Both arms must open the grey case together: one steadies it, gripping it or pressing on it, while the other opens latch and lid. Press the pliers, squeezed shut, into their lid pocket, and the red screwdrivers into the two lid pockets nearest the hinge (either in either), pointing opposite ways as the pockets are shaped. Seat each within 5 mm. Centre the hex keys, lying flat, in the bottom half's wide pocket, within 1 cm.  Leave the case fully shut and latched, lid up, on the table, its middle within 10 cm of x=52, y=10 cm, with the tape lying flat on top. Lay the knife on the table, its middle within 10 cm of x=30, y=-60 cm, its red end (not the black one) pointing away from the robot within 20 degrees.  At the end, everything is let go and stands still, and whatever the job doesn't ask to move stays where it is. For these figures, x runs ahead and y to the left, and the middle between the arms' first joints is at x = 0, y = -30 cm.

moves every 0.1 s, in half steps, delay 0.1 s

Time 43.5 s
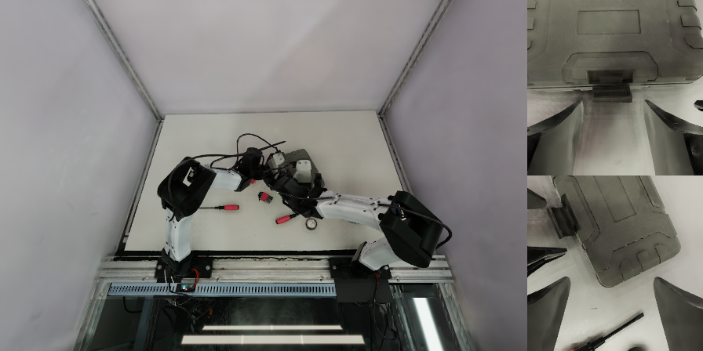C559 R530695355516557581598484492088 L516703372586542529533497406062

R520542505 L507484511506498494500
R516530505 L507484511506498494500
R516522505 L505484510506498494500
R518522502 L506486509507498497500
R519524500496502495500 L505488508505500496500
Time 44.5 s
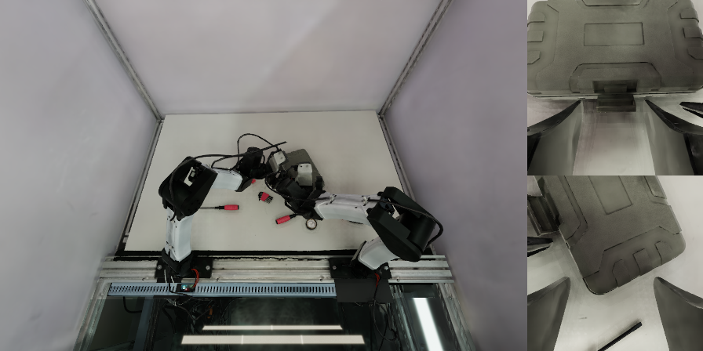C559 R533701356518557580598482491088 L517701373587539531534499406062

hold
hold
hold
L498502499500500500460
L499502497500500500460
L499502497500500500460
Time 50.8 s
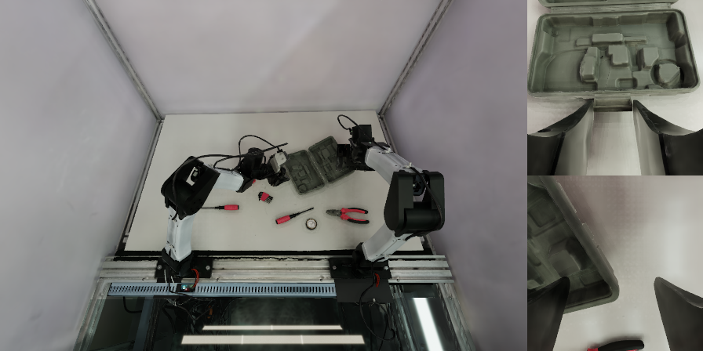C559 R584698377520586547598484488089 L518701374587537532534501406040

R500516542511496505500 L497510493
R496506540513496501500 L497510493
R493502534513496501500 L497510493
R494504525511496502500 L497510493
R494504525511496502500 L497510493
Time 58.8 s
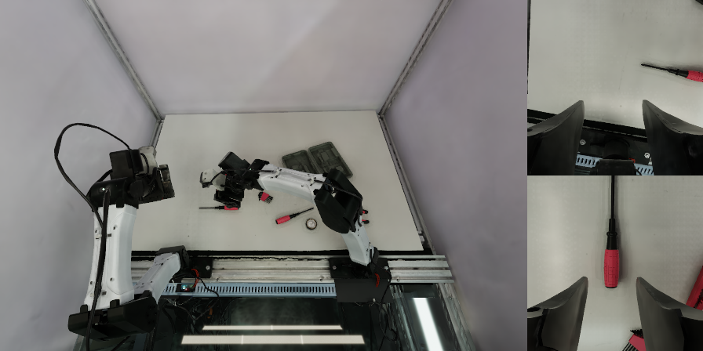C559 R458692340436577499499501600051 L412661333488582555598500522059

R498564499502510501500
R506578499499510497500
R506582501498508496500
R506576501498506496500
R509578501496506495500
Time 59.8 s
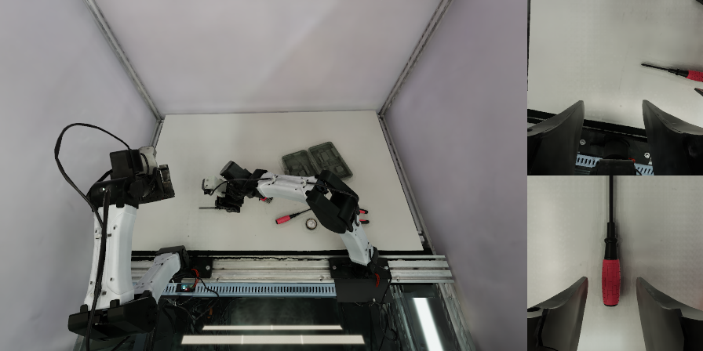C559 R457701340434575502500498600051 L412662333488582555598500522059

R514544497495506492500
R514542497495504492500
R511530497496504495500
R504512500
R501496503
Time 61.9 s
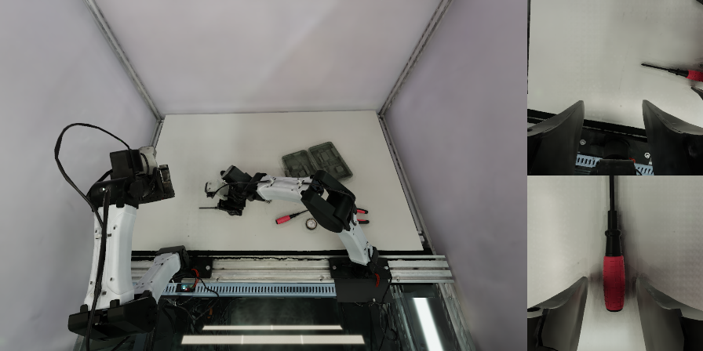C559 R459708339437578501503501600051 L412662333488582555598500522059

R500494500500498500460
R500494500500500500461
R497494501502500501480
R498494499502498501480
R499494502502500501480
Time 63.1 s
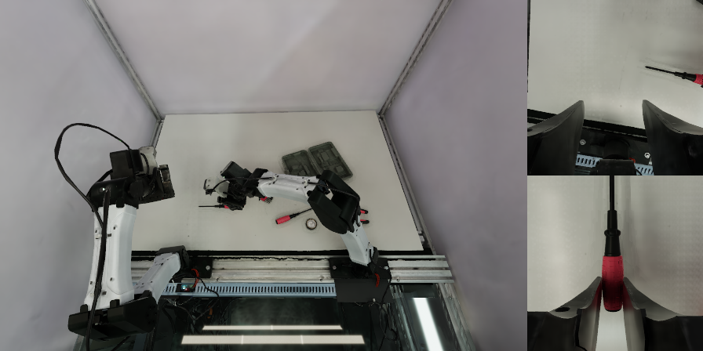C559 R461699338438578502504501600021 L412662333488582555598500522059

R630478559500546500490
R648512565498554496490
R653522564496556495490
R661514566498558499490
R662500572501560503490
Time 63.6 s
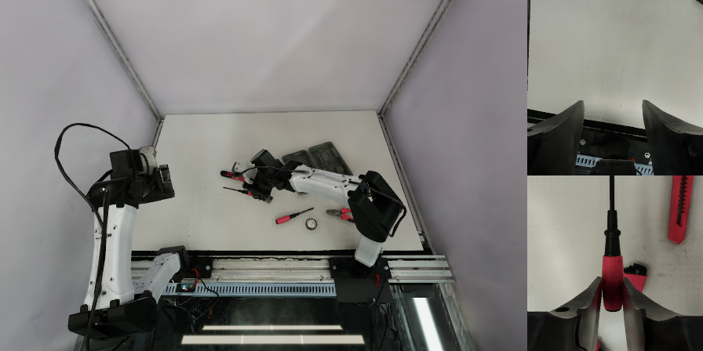C559 R490692348442579520534501594021 L412662333488582555598500522059

R668496575502562504490
R668498575502562501490
R668504571500562500490
R671510565498560499490
R674512560497560498490
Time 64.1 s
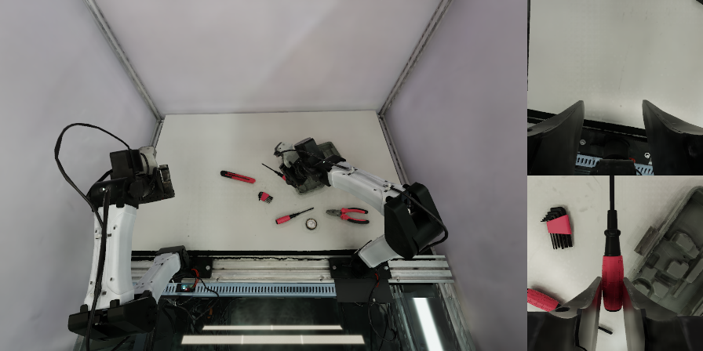C559 R519688361451577541564499577021 L412662333488582555598500522059

R676514557496560500490
R675512559496560500490
R674514558496558500490
R637534544496546500490
R602552537497534501490
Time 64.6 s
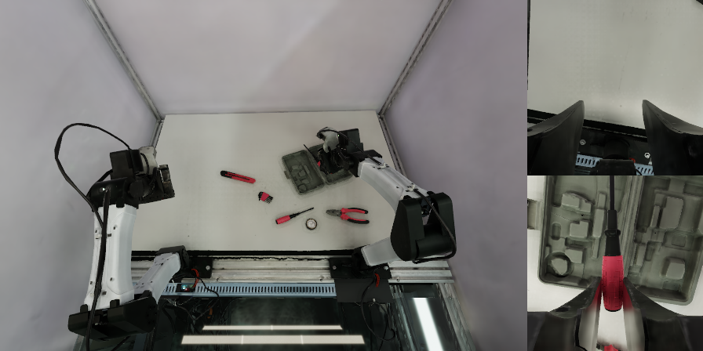C559 R554686374471576558589499546021 L412662333488582555598500522059

R550564522496520500490
R523576509493510500490
R511566502493506500490
R508548502494506501490
R507534507497506501490
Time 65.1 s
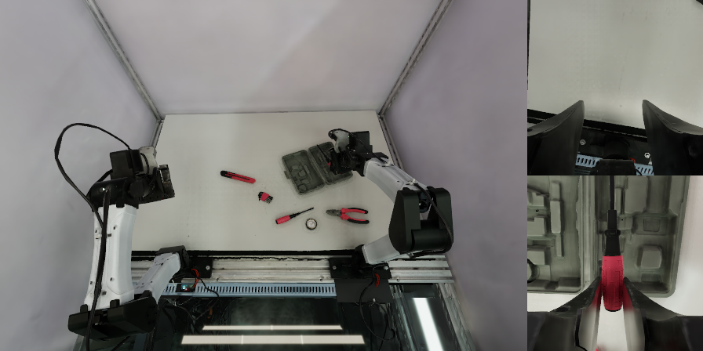C559 R562692376476577559592499538021 L412662333488582555598500522059

R507530507497506501490
R509532505497506501490
R508532502494506501490
R507530500494504501490
R507520500
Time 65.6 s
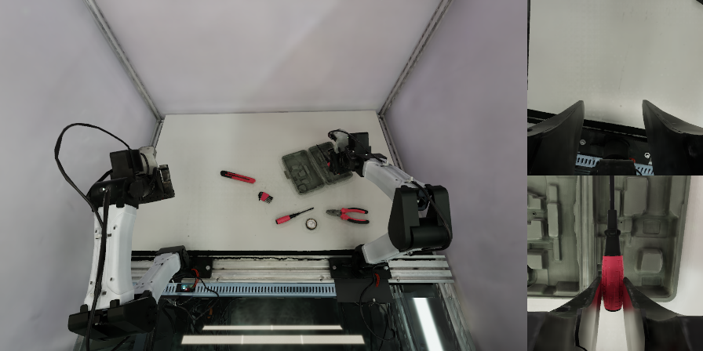C559 R562695377477577559593500537021 L412662333488582555598500522059

R506508501
hold
hold
hold
hold
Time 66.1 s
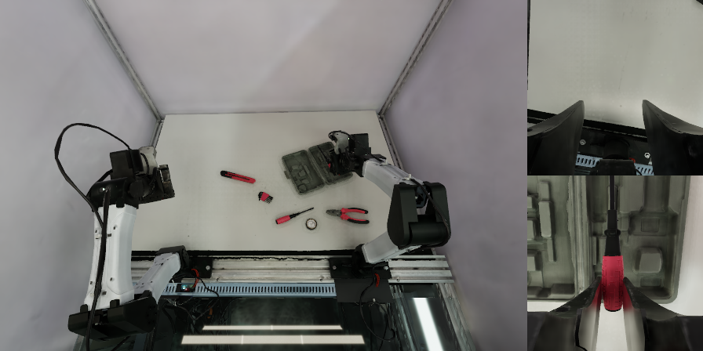C559 R563695377477577559593500536021 L412662333488582555598500522059

hold
R502506501500502500490
R504512505503504499490
R506524506
R506530509
R505534508
R505534508
R502528504503502499490
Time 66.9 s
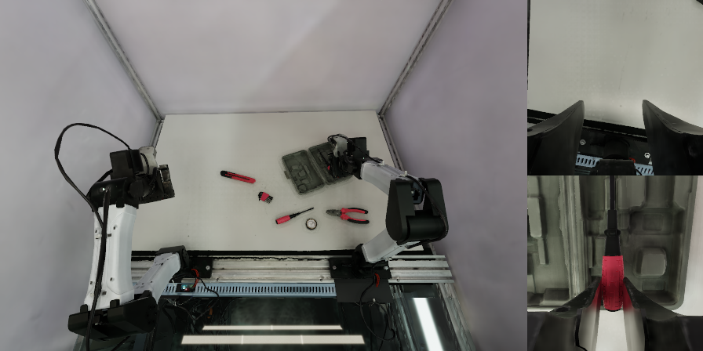C559 R564701377478578559594500535021 L412662333488582555598500522059

R502522504500502500490
R501510506
R500504504
R500500504
R500498504
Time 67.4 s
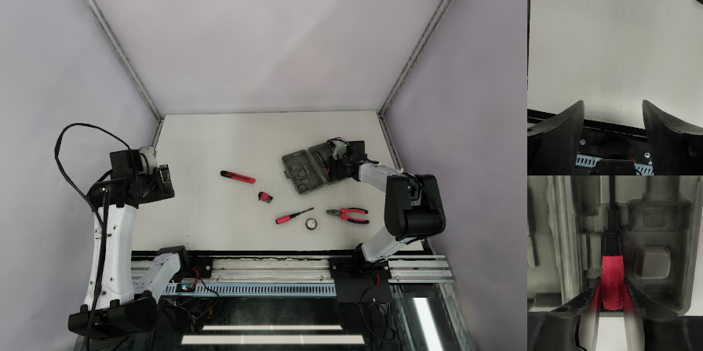C559 R564705377479578559594500534021 L412662333488582555598500522059

R500498504
R500498504
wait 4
R500500500500500500514
R499500497500500500511
R500490496498500499510
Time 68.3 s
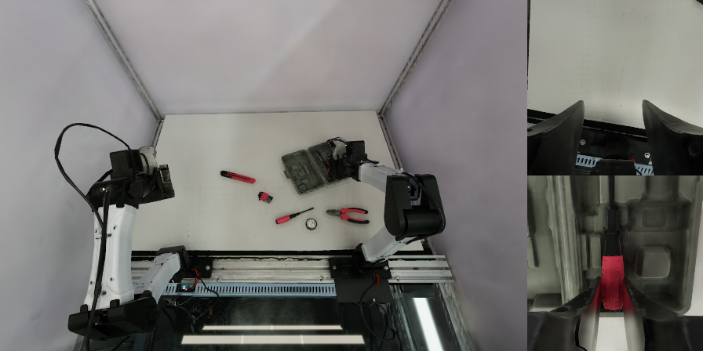C559 R564705377479578559594500534027 L412662333488582555598500522059

R499482490
R499458486494500499500
R499432483492498498500
R479394473496480495500
R462368463498464492500
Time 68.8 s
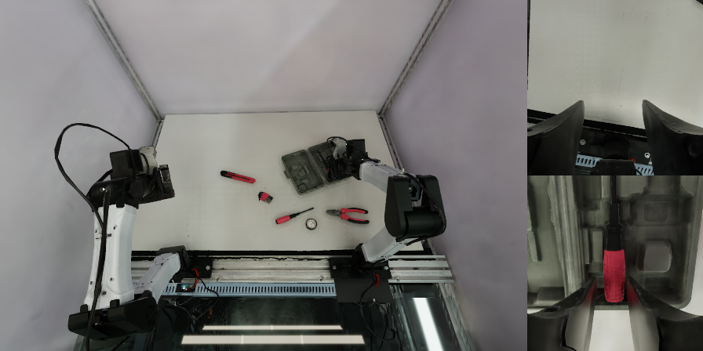C559 R564702376479580557594501534032 L412662333488582555598500522059

R429398428497436486500
R400440399490412482500
R383484374483396478500
R382500364480392476500
R387498367483392478500
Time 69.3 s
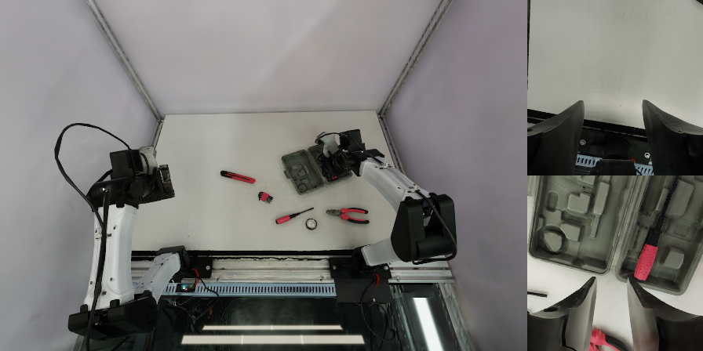C559 R549688364466583543571493570032 L412662333488582555598500522059

R390490369485392479500
R392482375488392481500
R394478378488394481500
R396484379488394481500
R400492377485396479500
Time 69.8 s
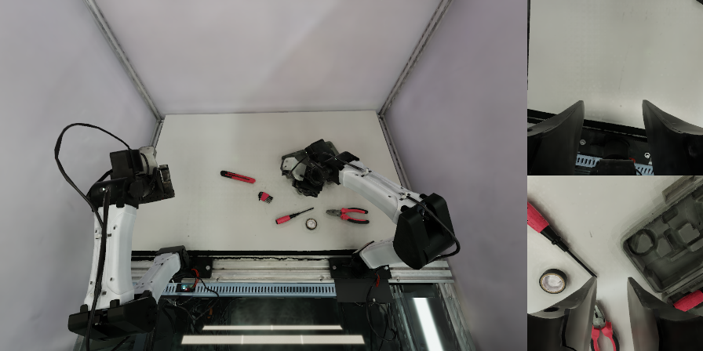C559 R529687346459590517521491597032 L412662333488582555598500522059

R405508383485402479500
R413516390485410479500
R448526421488438485500
R480532448489464491500
R506520468491484495500
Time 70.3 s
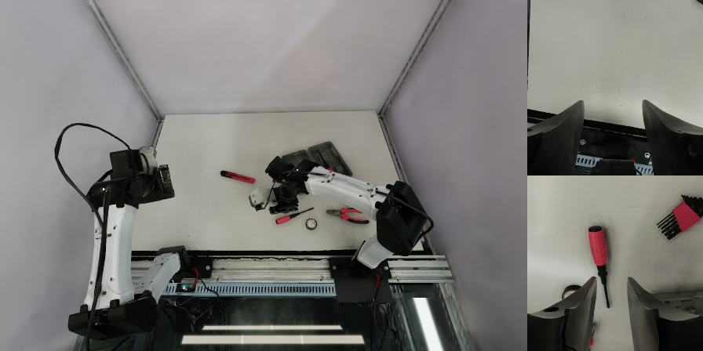C559 R509691330467594493469496595032 L412662333488582555598500522059

R514510478492492498500
R512506477490492496500
R511504479492492498500
R512504477490492496500
R512504477490492496500
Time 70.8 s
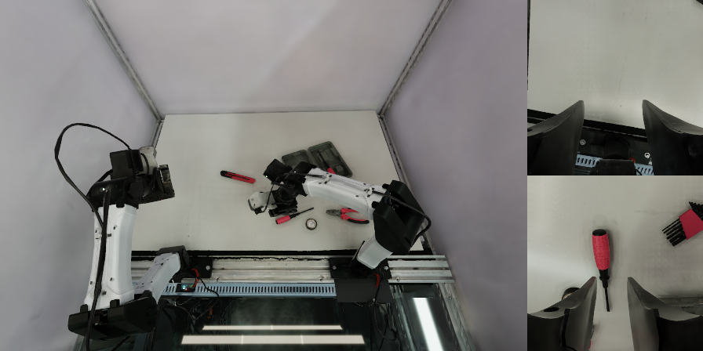C559 R509692329468594492466497594032 L412662333488582555598500522059

R511504479492494498500
R512504481492496498500
R509502485495498497500
R505498491
R502496497
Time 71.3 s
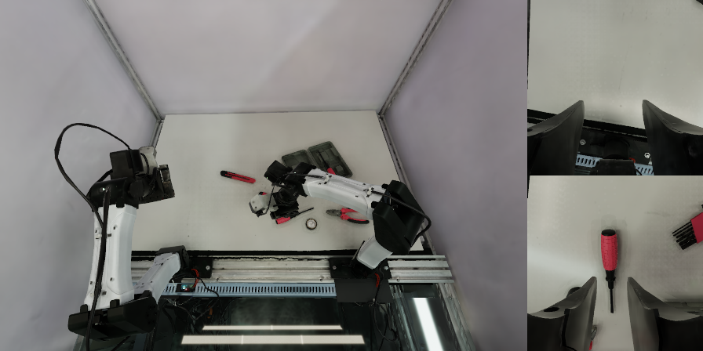C559 R510693327469594488463500593032 L412662333488582555598500522059

hold
R499496502
R497496501
R497496501
R497496501
R499496502
hold
R499496502
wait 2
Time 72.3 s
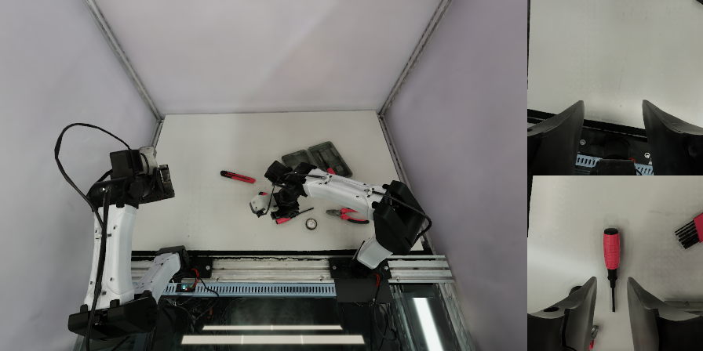C559 R511693326469594487463500593032 L412662333488582555598500522059

hold
hold
R493514503502500501519
R487526502502500504519
R486546501502498504514
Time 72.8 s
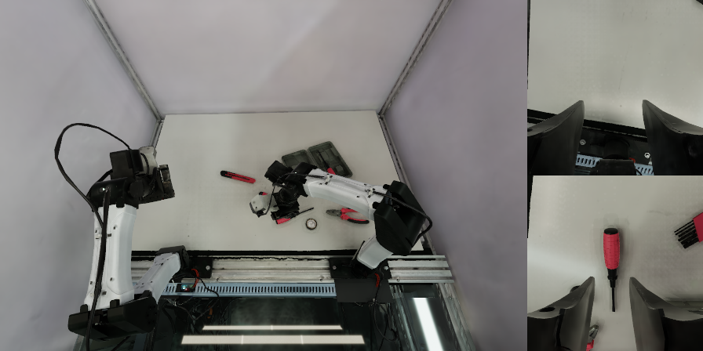C559 R511693326469594488463500593043 L412662333488582555598500522059

R482560498
R481564500
R483570501500498500500
R490564501
R494554501498502496500
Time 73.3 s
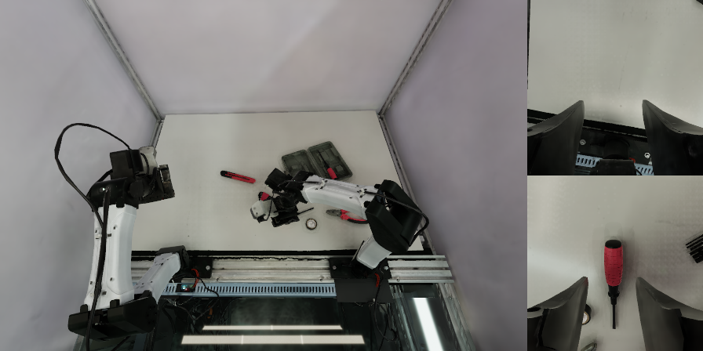C559 R510702325468594488462499593050 L412662333488582555598500522059

R496536500
R492524502
R496520500
R498518499
R499520497
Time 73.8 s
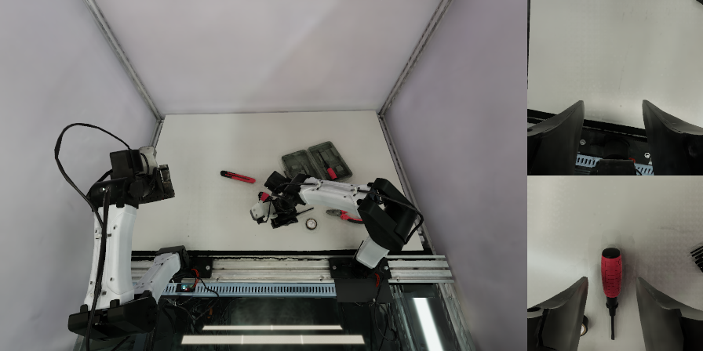C559 R510705326468594488462499593050 L412662333488582555598500522059

R499518497
R501518498
R501510498
hold
hold
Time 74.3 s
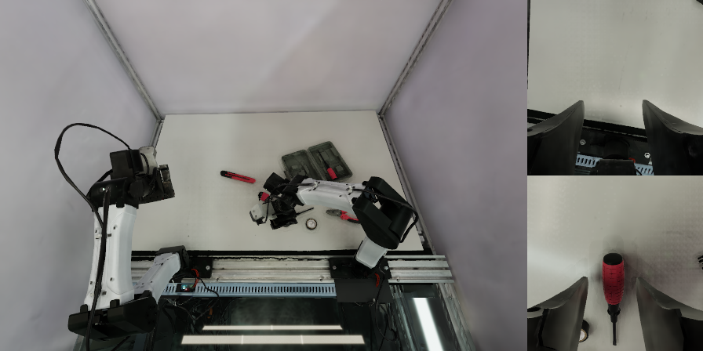C559 R510708325469594487463501593050 L412662333488582555598500522059

hold
R502500501500500500460
R502500501500500500460
R502500501500500500461
R502500501500498500480
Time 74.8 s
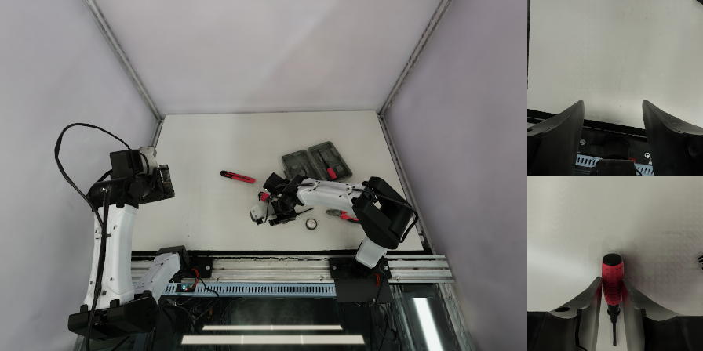C559 R509708325469594487463501593021 L412662333488582555598500522059

R502498501500500500480
R502500501500500500480
R504500498
R508500495499500497490
R510466495498502496490
R514430497496504495490
R531408545499532497490
R540390595503558502490
R560404643507584504490
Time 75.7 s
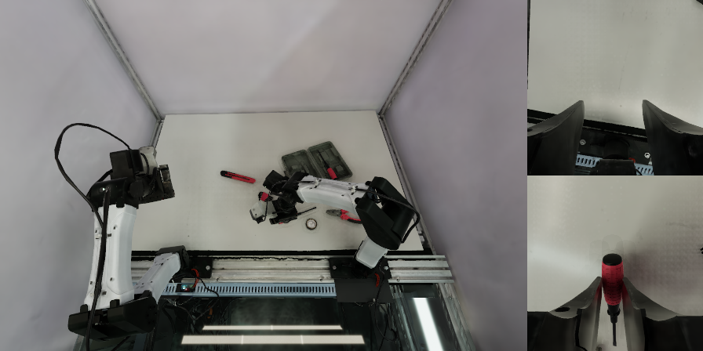C559 R511703326471595486467504594021 L412662333488582555598500522059

R579426661503598502490
R584446657501602498490
R582458654498602499490
R583464652497604498490
R583464652497604498490
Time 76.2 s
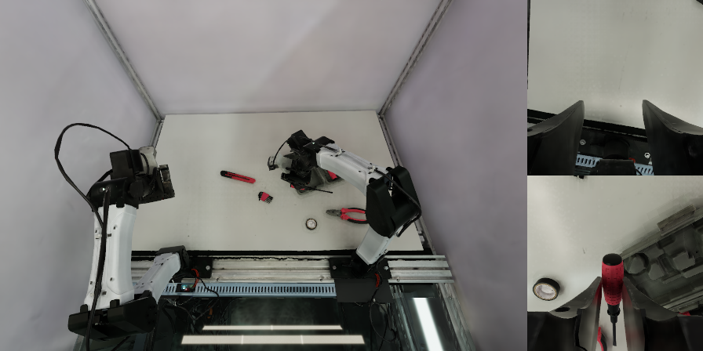C559 R527691360469594510532501595021 L412662333488582555598500522059

R583460652499604497490
R582460649499602497490
R579462638499596497490
R577462630498592499490
R570480618502582501490
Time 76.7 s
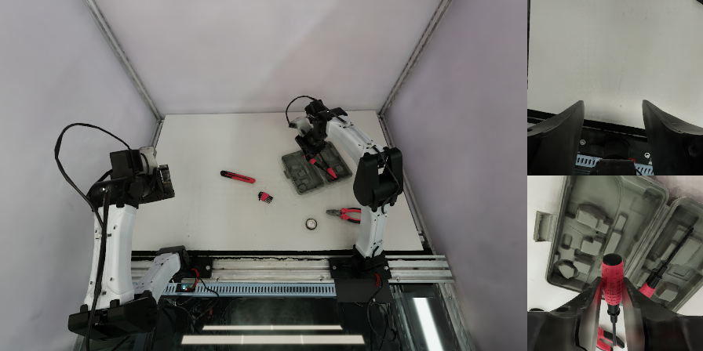C559 R541686390480595526580500560021 L412662333488582555598500522059

R565498613504574500490
R545532572503550499490
R526556542503528499490
R516554512501514498490
R510544506503508499490
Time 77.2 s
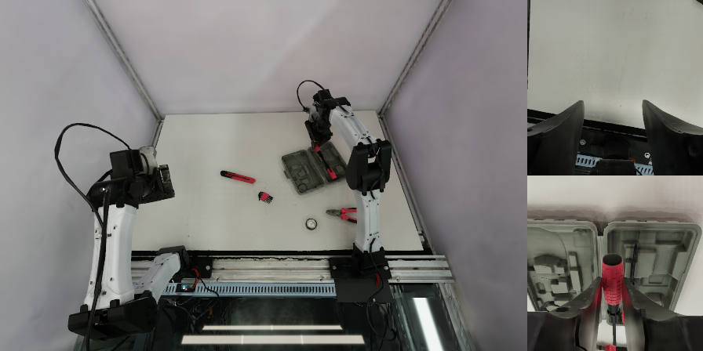C559 R547693402488595528593501536021 L412662333488582555598500522059

R509516512507506500490
R507498519510506499490
R506488520512504500490
R507484519510504499490
R508484517509504501490
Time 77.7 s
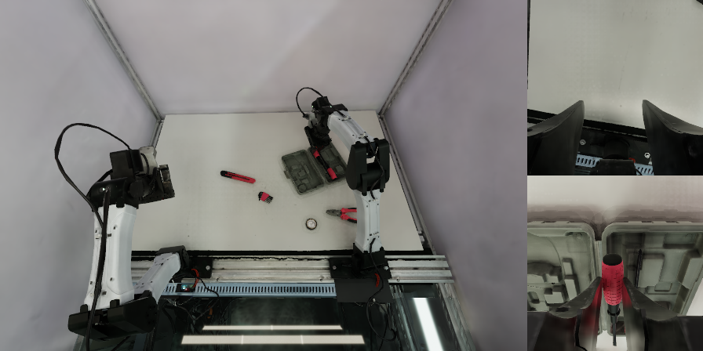C559 R548699401489596527594501535021 L412662333488582555598500522059

R508484514507504500490
R508484514507504500490
R507484511507504500490
R506486509506502499490
R505486508
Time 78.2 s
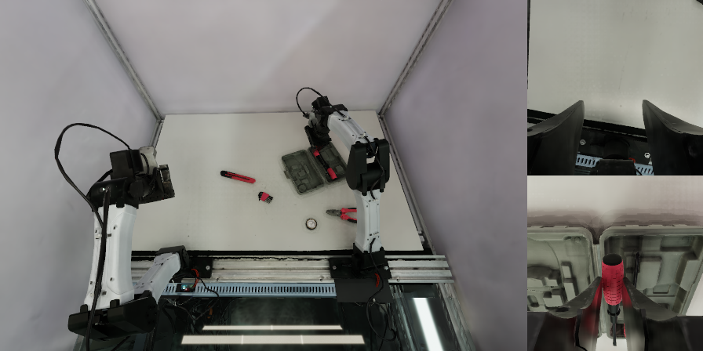C559 R548699402489595529594500534021 L412662333488582555598500522059

R504486505
R501486503
R501488503
R499488502
R499488502
R499488502
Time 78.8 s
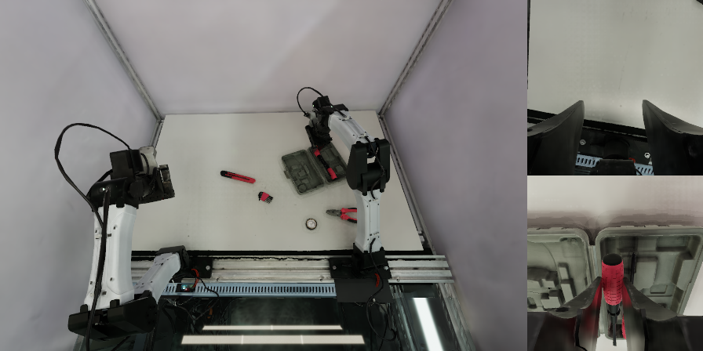C559 R549698403490595530594500533021 L412662333488582555598500522059

R499490502
R499494502
hold
hold
R499504497
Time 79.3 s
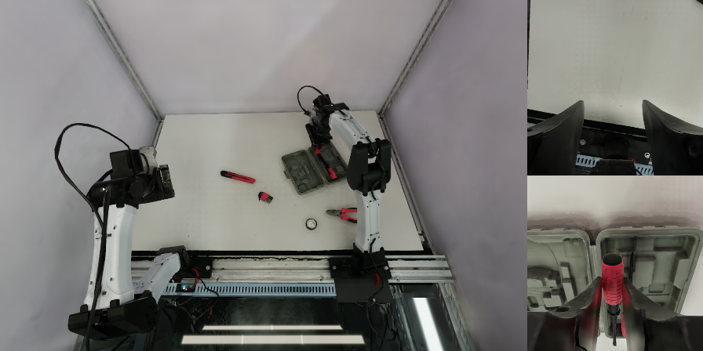C559 R549697404490594531594499533021 L412662333488582555598500522059

R500504496
R499504497
R499504497
R499504497
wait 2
R497510501502498501490
R496518502502494501490
R496528502502494501490
R497540501502494501490
R497544498499494502490
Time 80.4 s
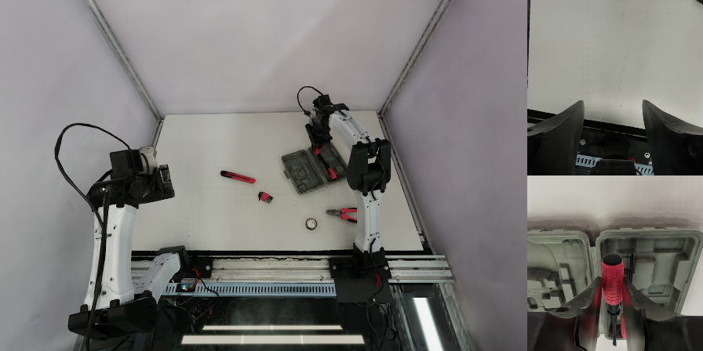C559 R549698404490594532594499533021 L412662333488582555598500522059

R498540496
R497528501
R498524499
R498520499
R497520498
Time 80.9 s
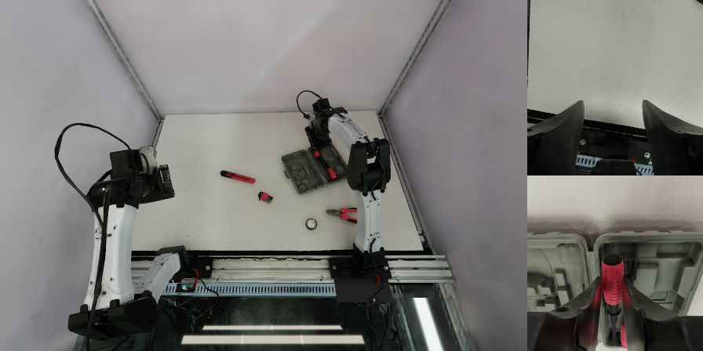C559 R549701404489594532594499534021 L412662333488582555598500522059

R498520496
R499520494
R499516494
R498510499
R497504501
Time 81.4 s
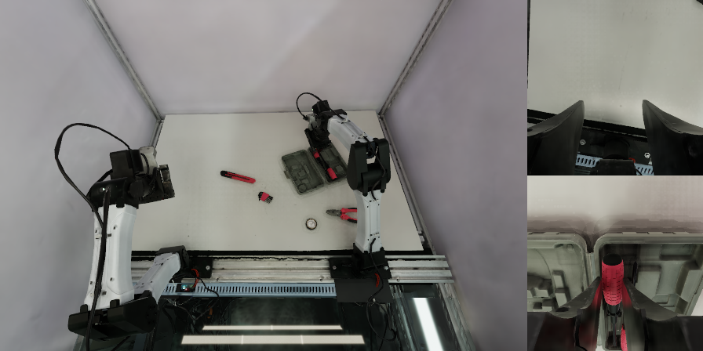C559 R549703403489594531594499535021 L412662333488582555598500522059

R499502502
hold
hold
R502502497497502498514
R500502496497502498511
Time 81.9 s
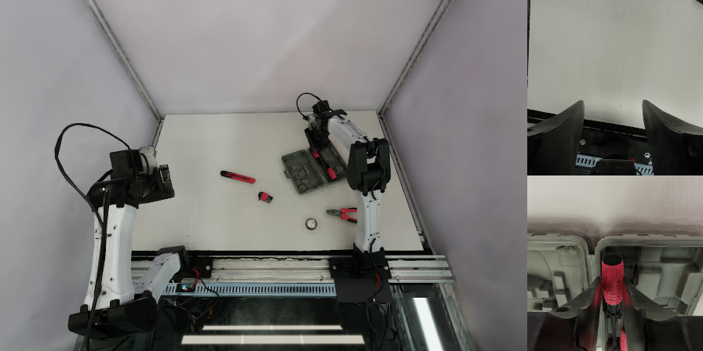C559 R548703403488594532593500536021 L412662333488582555598500522059

R502492492495502497510
R503482488492502498500
R509470470484500495500
R515460460477500491500
R523468439466500486500
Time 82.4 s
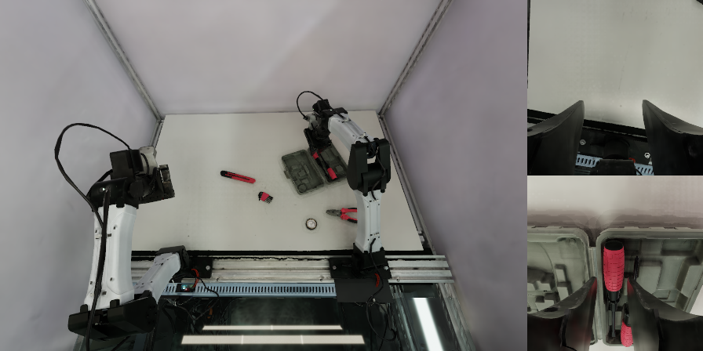C559 R549701401489595528593500536032 L412662333488582555598500522059

R530480425459500482500
R531500427459498482500
R529516438461498483500
R522522457471500487500
R517518473480500490500
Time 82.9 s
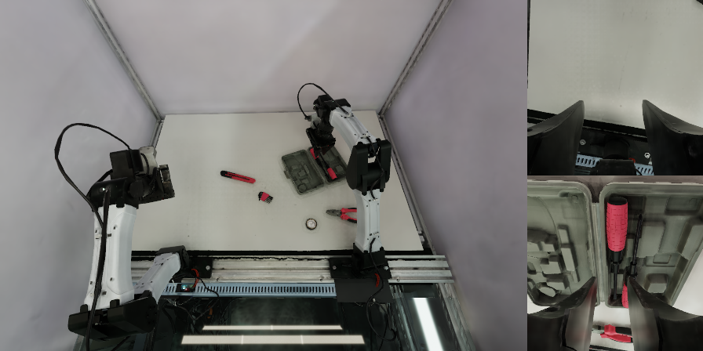C559 R551695394493599514593501537032 L412662333488582555598500522059

R514514481486500492500
R512510488491500492500
R510510492493500493500
R510510495493500493500
R508510495494500494500
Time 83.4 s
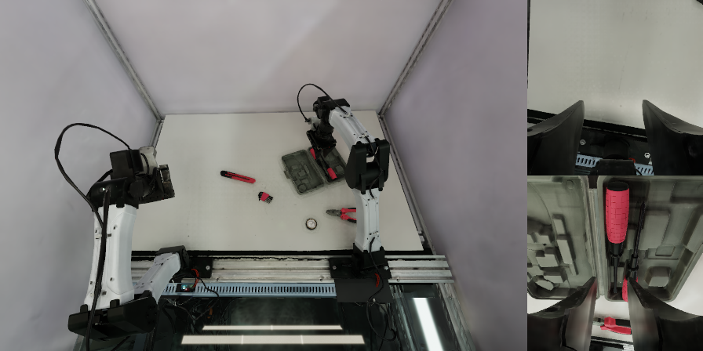C559 R552695391495599509593501536032 L412662333488582555598500522059

R506510494496500495500
R505506496
R502502497
hold
hold
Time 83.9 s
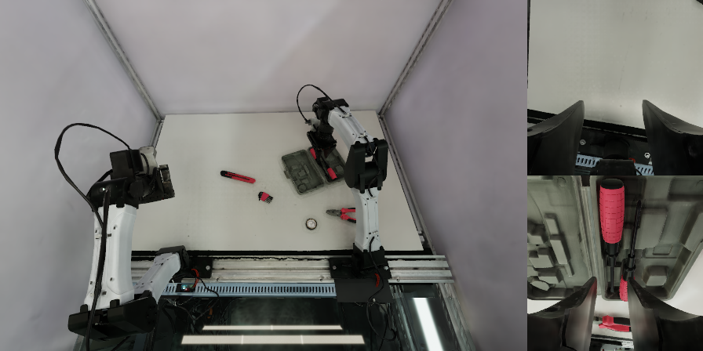C559 R553696391497600508593500536032 L412662333488582555598500522059

hold
hold
hold
hold
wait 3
R498498503
